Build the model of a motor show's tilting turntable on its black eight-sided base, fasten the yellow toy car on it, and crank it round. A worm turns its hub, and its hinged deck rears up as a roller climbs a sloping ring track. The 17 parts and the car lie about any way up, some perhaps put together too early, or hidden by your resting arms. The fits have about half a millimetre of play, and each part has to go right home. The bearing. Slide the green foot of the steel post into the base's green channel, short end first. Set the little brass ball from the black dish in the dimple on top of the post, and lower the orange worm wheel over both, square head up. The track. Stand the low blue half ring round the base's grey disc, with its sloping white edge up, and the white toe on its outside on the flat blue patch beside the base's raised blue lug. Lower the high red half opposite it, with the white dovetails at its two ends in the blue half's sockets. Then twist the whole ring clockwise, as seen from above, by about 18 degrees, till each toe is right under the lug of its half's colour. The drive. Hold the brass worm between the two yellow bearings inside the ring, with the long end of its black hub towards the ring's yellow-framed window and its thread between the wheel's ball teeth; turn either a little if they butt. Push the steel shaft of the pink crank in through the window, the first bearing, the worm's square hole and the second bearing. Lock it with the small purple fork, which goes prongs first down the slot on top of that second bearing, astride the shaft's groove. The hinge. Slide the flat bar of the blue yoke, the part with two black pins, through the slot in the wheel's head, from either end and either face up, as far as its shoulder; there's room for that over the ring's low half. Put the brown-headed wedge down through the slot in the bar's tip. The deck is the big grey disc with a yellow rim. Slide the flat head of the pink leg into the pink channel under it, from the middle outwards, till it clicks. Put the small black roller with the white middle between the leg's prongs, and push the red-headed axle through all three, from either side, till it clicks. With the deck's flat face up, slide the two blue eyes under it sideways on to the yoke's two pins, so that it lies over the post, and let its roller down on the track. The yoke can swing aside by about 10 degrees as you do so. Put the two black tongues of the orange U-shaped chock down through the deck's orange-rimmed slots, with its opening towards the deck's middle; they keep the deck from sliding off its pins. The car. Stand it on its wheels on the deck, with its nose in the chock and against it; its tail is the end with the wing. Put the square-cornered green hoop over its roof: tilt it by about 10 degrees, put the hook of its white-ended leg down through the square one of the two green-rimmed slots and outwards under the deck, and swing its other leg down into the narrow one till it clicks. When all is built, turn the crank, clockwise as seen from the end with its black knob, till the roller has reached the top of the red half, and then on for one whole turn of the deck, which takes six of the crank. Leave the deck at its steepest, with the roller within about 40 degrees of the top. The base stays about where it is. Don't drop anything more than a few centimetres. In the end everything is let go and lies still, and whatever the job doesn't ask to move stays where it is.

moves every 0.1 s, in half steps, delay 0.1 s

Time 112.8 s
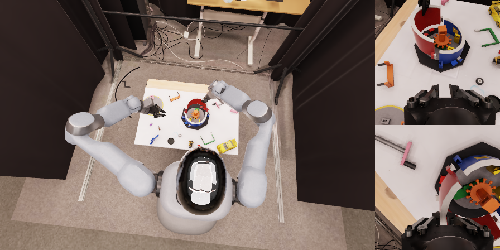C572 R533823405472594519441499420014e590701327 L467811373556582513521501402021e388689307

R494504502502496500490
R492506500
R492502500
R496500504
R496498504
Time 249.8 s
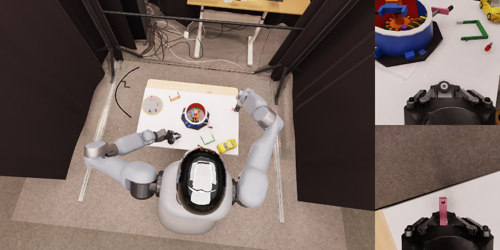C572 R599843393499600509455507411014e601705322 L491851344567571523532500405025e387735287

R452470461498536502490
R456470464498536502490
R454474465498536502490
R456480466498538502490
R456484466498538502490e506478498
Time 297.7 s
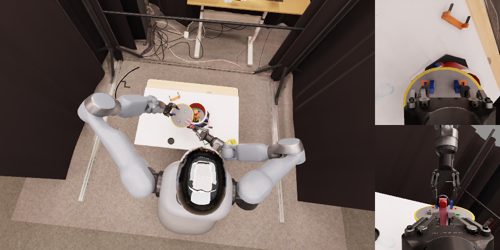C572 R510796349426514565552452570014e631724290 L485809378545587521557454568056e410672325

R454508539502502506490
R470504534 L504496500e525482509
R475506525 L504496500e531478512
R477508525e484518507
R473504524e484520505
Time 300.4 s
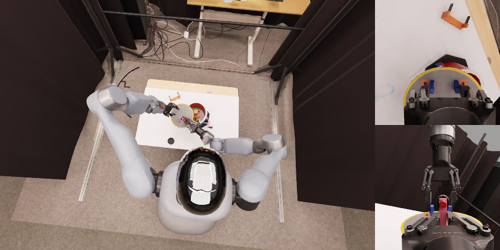C572 R497802364427509567556453568014e618736297 L485809378545587521557454568056e423664329

R502504500
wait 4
R502502496
R504502494
R508502494
R510500493
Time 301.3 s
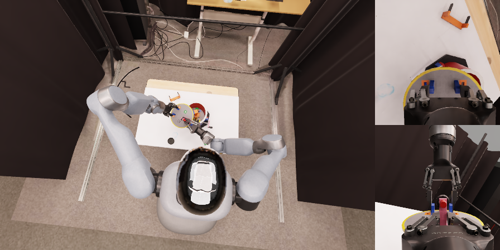C572 R497803363426509567556453568014e618736297 L485809378545587521557454568056e423664329

R510500491
R510500491
R512500491
R512500491
R510500491
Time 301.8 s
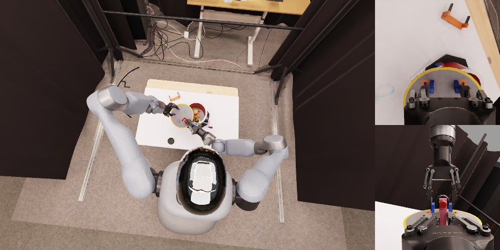C572 R499802362426509567556453568014e620736296 L485809378545587521557454568056e423664329

R510500491
R510498491
R510498493
R510498491
R510498491
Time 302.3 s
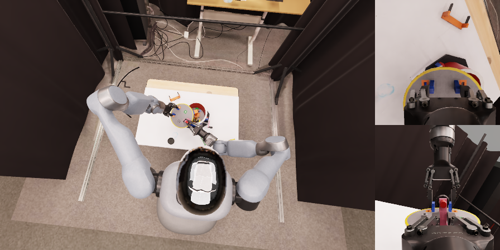C572 R501802360426509567556453568014e622735295 L485809378545587521557454568056e423664329

R508498494
R508500494
R508500494
R508498494
R508498494
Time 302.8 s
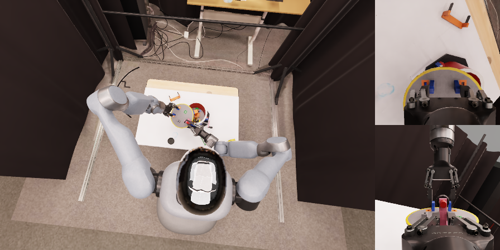C572 R503802358426509567556453568014e623734294 L485809378545587521557454568056e423664329

R510498493
R508498494
R506500494
R504500496e505504490 L496502502
R500500500 L496502502
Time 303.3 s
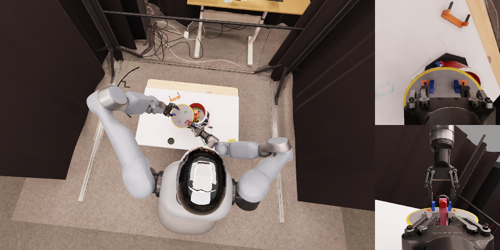C572 R504802357426509567556453568014e624734293 L486809378545587520557454568056e423664329

L496502502
L496502502
L496502502
R500500498500500500514 L496502502
R500500498500500500514 L496502502
R500500498500500500511
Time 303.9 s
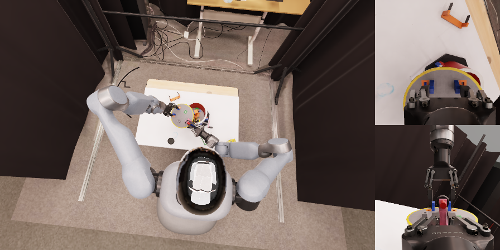C572 R504802357426509567556453568019e624735292 L485809379544587521557454568056e423664329

L508498494
L508498494
L506500494
L506500494
L506498496
L504498498
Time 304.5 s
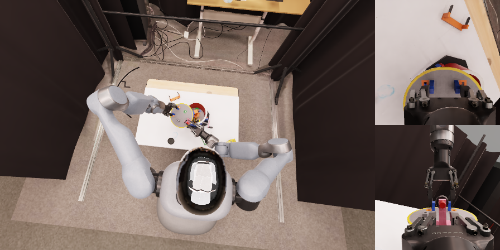C572 R504802357426509567556453568026e625734291 L484809379544587521557454568056e423664329

L504500496
L504500496
L504498498
L504498498
L504500496
L504500496
L504498498
L504498498
L504500496
L504500496
L504498498
L504498498
L504500496
L504500496
L504498498
L504498498
L504500496
L504500496
L504498498
L504498498
L504500496
L504500496
L504498498
R523498481 L504498498
R544494459 L504500496
R534498468 L504500496
R525496479506494496500 L504498498
R531490484516488493500 L504498498
R536494502521484487500e521482481 L504500496
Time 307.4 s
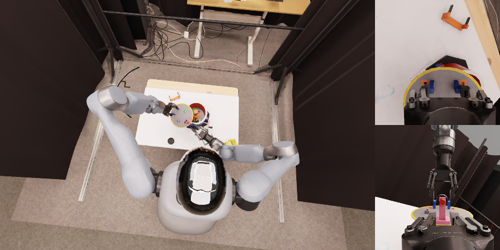C572 R511800350425508565553449568026e630731287 L484809379544587521557454568056e423664329

R523496519527482482500e512486491 L504500496
R520492529529482482500 L504498498
R520494527529480482500 L504498498
R520494531529480480500 L504500496
R518498533529482480500 L504500496
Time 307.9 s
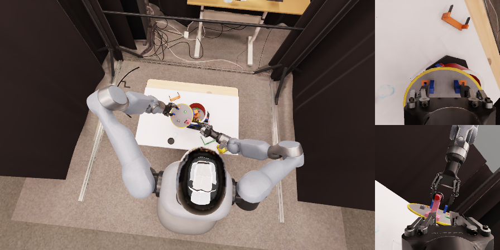C572 R516799353415506553532427560026e632727286 L484809379544587521557454568056e423664329

R512496531529480482500 L504498498
R510494533529480482500 L504498498
R512492537529482482500 L504500496
R512492537529480482500 L504500496
R510494535529480482500 L504498498
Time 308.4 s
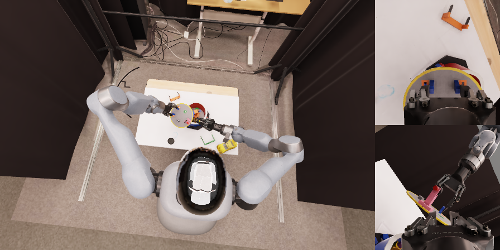C572 R519798359408509538509410543026e631723292 L484809379544587521557454568056e423664329

R508494540531482482500e487492523 L504498498
R504496538531480482500 L504500496
R502494538529480482500 L504500496
R502494540529482482500 L504498498
R502494538529482482500 L504498498
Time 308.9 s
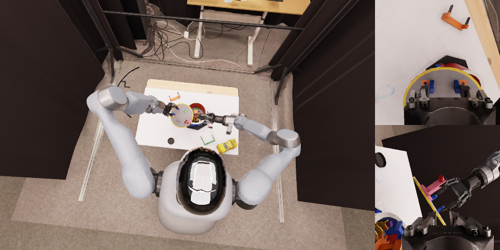C572 R520797366404516523488402518026e626720298 L484809379544587521557454568056e423664329

R498498536529480482500 L504500498
R494498538529480482500 L504500496
R492502535529480480500e464474544 L504498496
R490502535531482480500e464470542 L504498496
R490500533531480482500 L504498498
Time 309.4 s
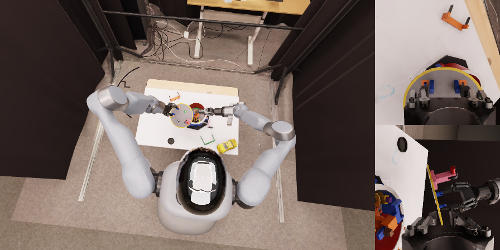C572 R518797374404527511472405489026e620716307 L484809379544587521557454568056e423664329

R490502531529480482500 L504498498
R469510526519488487500 L504498498
R455514519508494496500 L504498498
R460514506502498498500 L504498498
R470514506 L504498498
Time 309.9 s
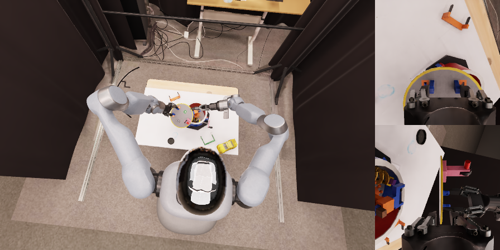C572 R511800379407536504465412469026e611714314 L485809379544587521557454568056e423664329

R472510506 L504500498
R466510502
R476510503
R482508505
R488504503
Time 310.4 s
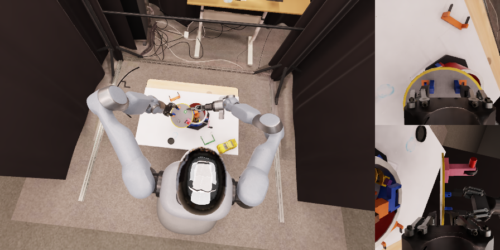C572 R505802379407536505464412469026e608716316 L485809379545587521557454568056e423664329

R488502503
R488504503e485496511
R486504503e483496511
R488504503
R490502507
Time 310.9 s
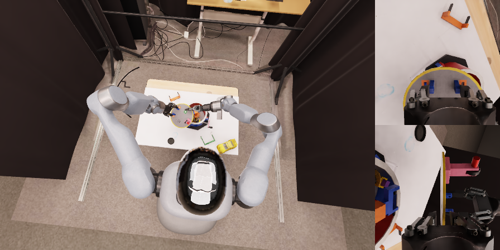C572 R502804379407536505464412469026e605716318 L485809378545587521557454568056e423664329

R494502504
hold
hold
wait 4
R498500500500500500475
R498500500500500500475
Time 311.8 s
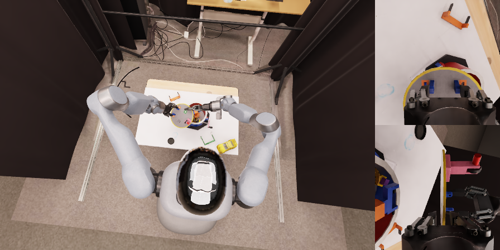C572 R501804380407536505464412469021e604716318 L485809378545587521557454568056e423664329

R500500500500500500484
hold
hold
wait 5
L500498500500500500519
L500498500500500500519
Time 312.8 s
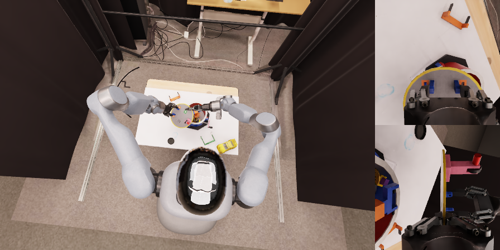C572 R501804380407536505464412469004e604716318 L485809378545587521557454568057e423664329

L500500500500500500515
L498500502500500500505
hold
L496500502
L496500502
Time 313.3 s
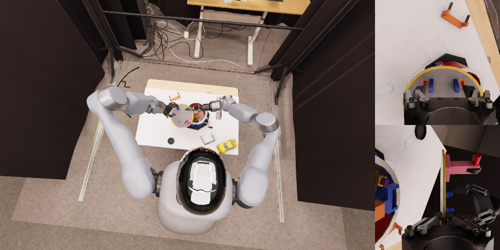C572 R501804380407536505464412469004e604716318 L485809378545587521557454568073e422663328

L496500502
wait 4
L488476493
L475450487
L465436488500496500500
L461440490498492498500
L474464494498494498500e495464476
L473492510494484500460e506486494
